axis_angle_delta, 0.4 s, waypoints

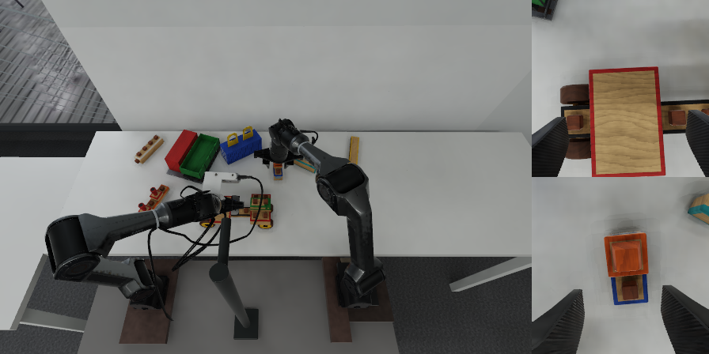R 404 -82 78, 18 2 -98, -3 -100 -2, 55. L 223 103 116, 47 -2 -88, -3 -100 0, 83. Camera -175 -37 889, 54 0 -84, 0 -100 0

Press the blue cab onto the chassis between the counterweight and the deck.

right position: 1.2 -0.5 0.8; rotation: -0.37 -0.69 0.63 5.5; gripper: 5.6
left position: 0.0 0.0 0.0; gripper: 8.3
